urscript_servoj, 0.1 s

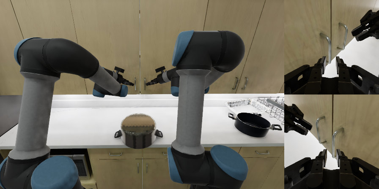R joints -191 -71 111 -173 -41 -39, 674 -99 448, 59 65 -48, 74 -67 0, 22. L joints -200 -63 103 -185 -120 19, 684 45 446, 49 -72 -49, -83 -56 0, 22. Camera -300 39 800, 91 -8 -41, -8 -100 0
servoj([-3.3400, -1.2324, 1.9388, -3.0247, -0.7195, -0.6820]) # right
rq_move(190) # right
servoj([-3.4962, -1.1079, 1.7898, -3.2232, -2.1020, 0.3295]) # left
rq_move(189) # left

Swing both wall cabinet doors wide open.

servoj([-3.3373, -1.2291, 1.9389, -3.0274, -0.7206, -0.6795]) # right
rq_move(189) # right
rq_move(190) # left
